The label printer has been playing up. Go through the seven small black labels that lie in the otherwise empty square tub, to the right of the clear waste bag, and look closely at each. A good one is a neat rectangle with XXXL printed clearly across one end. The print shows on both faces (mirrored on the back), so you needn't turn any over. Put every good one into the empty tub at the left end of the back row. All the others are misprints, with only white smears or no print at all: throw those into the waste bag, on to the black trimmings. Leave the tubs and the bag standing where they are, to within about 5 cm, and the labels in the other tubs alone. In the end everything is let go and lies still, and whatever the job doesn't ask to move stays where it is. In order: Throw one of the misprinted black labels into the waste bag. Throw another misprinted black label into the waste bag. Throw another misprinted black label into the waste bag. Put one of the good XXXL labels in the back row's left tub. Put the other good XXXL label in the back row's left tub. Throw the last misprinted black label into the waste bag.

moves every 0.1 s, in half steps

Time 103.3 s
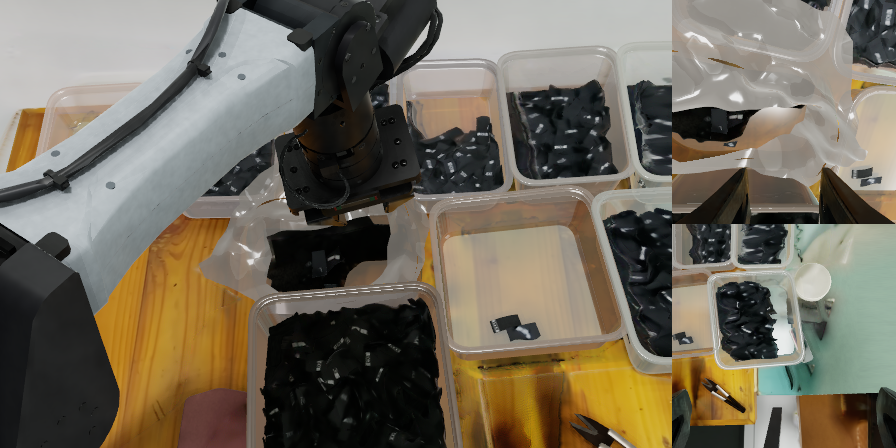C558 R578599318499589546600502498098 L494642346509599513598489519039

L572484453497492494500
L576492450495494495500
L580496452495494497500
L570494455495494497500
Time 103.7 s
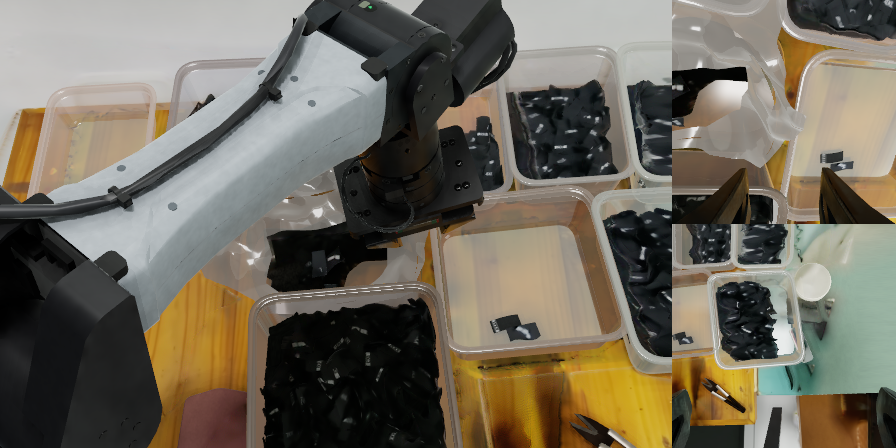C558 R578599318499589546600502498098 L504643342510599512597488519039

L568506453494494499500
L564518454492492501500
L554518458490492501500
L547526461490494503500
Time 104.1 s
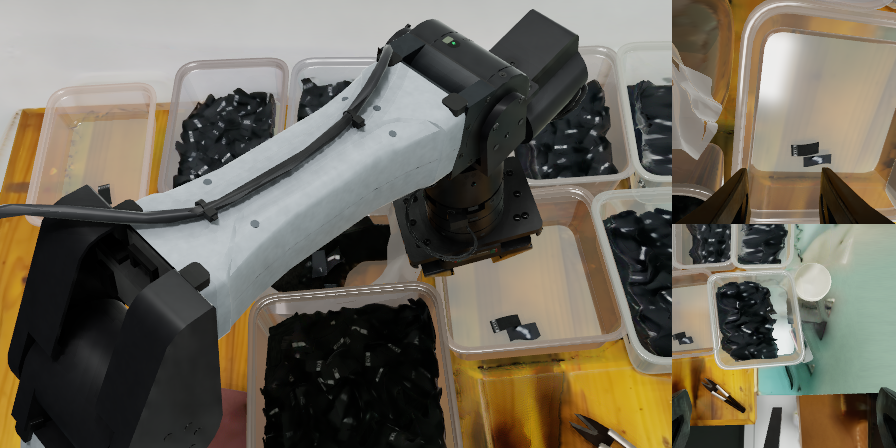C558 R578599318499589546600502498098 L514649338509599509598489519039

L537522464490494503500
L531520467492494503500
L528516470492496503500
L524504472494496503500
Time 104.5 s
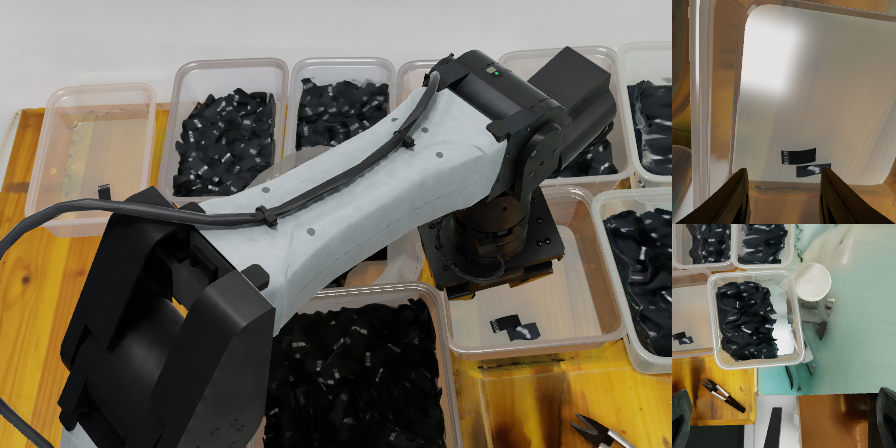C558 R578599318499589546600502498098 L519657335506600505598493521039

L522498474
L518496473496496501500
L514496474
L515498476496498503500
